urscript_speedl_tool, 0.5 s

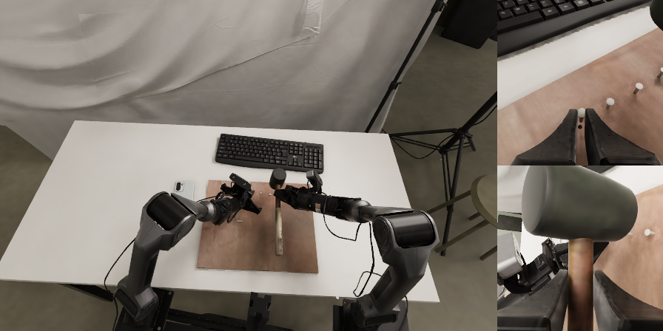R 112 821 438, -78 45 44, 50 86 1, 19. L 16 907 491, 48 61 64, 80 0 -60, 6. Camera 946, 1 83 56, 100 -1 0

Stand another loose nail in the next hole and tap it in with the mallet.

speedl(in_tool([0.000, 0.000, 0.000, 0.00, 0.00, 0.00]), a=5) # right
rq_move(255) # right
speedl(in_tool([-0.019, -0.001, 0.002, 0.00, 0.00, 0.00]), a=5) # left
rq_move(255) # left
